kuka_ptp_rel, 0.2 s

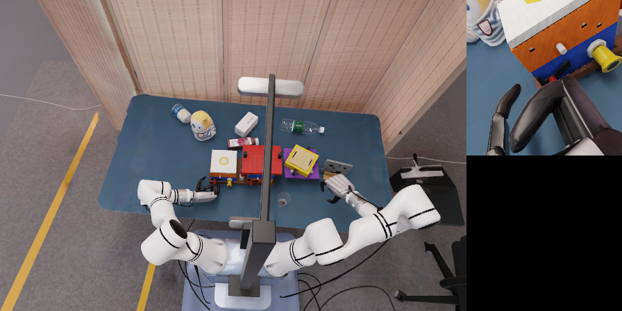R joints 28 -46 -10 -102 -96 60 -2, 289 -350 156, -12 37 -92, 91 42 5, 37, tips -18 90 125, -33 121 148, -32 73 91, -46 74 76, -62 80 65. L joints -53 -106 57 -38 83 90 84, 380 155 42, 84 -11 -53, -35 -86 -37, 65, tips 21 81 130, 41 135 149, 35 74 84, 48 75 70, 64 78 60. Camera -183 38 1301, 49 1 -87, 4 -100 1

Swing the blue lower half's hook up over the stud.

R: GRIP(43.2)
L: PTP_REL {A1 -0.06, A2 0.03, A3 0.01, A4 -0.05, A5 0.00, A6 -0.03, A7 0.01}
L: GRIP(73.0)
L: SET_index({index_x -0.1, index_y 0.9, index_z 0.0})
